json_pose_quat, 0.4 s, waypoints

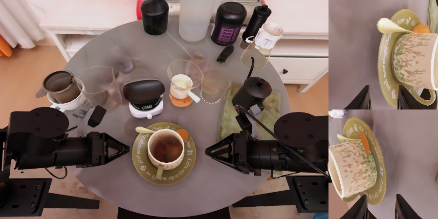R 85 -105 60, 21 75 -63, -12 -62 -78, 29. L 99 122 48, 22 -75 -62, -11 -65 75, 29. Camera -32 19 460, 51 -1 -86, -1 -100 1
{"right": {"position": [0.085, -0.105, 0.060], "rotation": [0.425, -0.897, 0.099, -0.073], "gripper": 0.029}, "left": {"position": [0.099, 0.122, 0.048], "rotation": [0.416, 0.901, -0.003, 0.121], "gripper": 0.029}}

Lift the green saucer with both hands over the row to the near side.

{"right": {"position": [0.089, -0.099, 0.082], "rotation": [0.440, -0.888, 0.104, -0.083]}, "left": {"position": [0.103, 0.111, 0.079], "rotation": [0.454, 0.884, 0.006, 0.114]}}
